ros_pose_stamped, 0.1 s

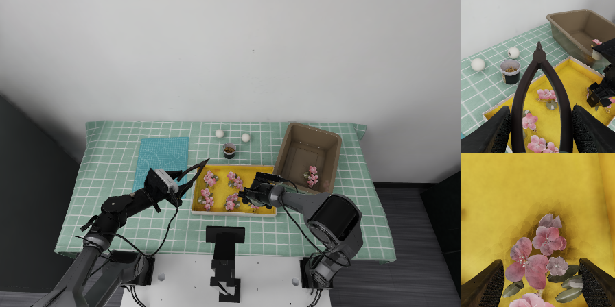R 239 -116 32, 22 -9 -97, -22 -97 4, 60. L 235 136 228, 63 -67 -41, -71 -70 6, 49. Camera -91 -25 926, 52 2 -86, 2 -100 -1
right_pose: {position: {x: 0.2395, y: -0.1156, z: 0.0318}, orientation: {x: 0.987, y: -0.108, z: 0.114, w: 0.032}}
right_gripper: {position: 0.0595}
left_pose: {position: {x: 0.2353, y: 0.1361, z: 0.2285}, orientation: {x: 0.780, y: -0.307, z: 0.493, w: 0.233}}
left_gripper: {position: 0.0490}

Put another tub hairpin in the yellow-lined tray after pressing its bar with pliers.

right_pose: {position: {x: 0.2436, y: -0.1147, z: 0.0241}, orientation: {x: 0.986, y: -0.112, z: 0.118, w: 0.021}}
right_gripper: {position: 0.0458}
left_pose: {position: {x: 0.2353, y: 0.1361, z: 0.2284}, orientation: {x: 0.780, y: -0.307, z: 0.492, w: 0.234}}
left_gripper: {position: 0.0303}
